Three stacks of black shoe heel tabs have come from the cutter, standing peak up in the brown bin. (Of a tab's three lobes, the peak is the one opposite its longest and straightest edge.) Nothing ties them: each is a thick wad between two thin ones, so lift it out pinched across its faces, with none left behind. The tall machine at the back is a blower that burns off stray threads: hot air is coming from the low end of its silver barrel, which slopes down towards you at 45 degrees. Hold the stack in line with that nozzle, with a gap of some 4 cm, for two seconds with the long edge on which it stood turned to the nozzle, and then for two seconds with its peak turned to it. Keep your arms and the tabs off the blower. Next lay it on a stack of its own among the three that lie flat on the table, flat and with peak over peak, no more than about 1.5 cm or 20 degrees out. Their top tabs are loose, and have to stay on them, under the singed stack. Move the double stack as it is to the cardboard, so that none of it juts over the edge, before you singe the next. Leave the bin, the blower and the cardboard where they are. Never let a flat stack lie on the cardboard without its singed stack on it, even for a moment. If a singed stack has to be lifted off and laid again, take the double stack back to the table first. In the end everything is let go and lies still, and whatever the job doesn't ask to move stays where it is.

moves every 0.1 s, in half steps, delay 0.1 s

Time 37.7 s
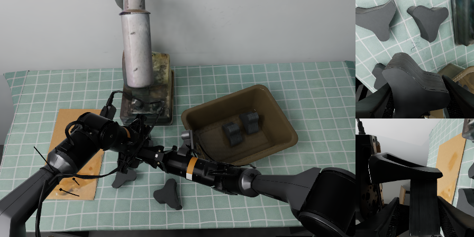C563 R473668308408517535524595517048 L476672313520597517532477592056

R563498481499502497500 L459508511499506502500
R570502484502504489500 L461512501499516504500
R570510488505506482500 L469514489498526506500
R557524501508510469500 L479516477499536509500
R547538512510512459500 L486516470498542511500
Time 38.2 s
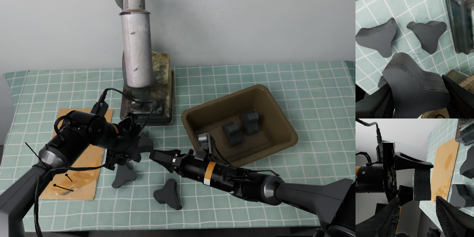C563 R485665305410521537529594520048 L468674314518597515544478587056

R543544521510514452505 L489516466498546511500
R546544525509516451505 L488514463498546511500
R548538529507514449505 L488514463498546511500
R548530529506512451500 L485514464497546512500
R552526530504510450500 L485516464497546512500
